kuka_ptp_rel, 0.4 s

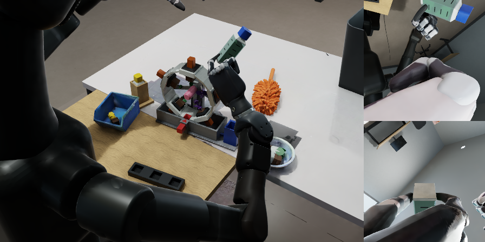R joints -45 -24 19 10 -109 3 -49, 525 -103 332, 86 49 16, -49 67 57, 32, tips -14 87 168, -12 133 175, -20 99 121, -39 101 117, -57 106 111. L joints -99 31 -45 42 -39 -4 -52, 469 -39 491, -52 -68 -51, 55 -73 41, 42, tips 8 95 165, 7 156 177, 24 114 117, 31 107 108, 55 106 110. Camera -214 -485 834, 62 44 -65, 57 -82 -2

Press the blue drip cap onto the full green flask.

R: PTP_REL {A1 2.88, A2 5.00, A3 -5.31, A4 -0.75, A5 21.73, A6 -9.91, A7 17.02}
R: GRIP(0.0)
L: PTP_REL {A1 28.91, A2 13.77, A3 9.60, A4 -33.97, A5 1.14, A6 -4.10, A7 35.68}
L: GRIP(47.2)
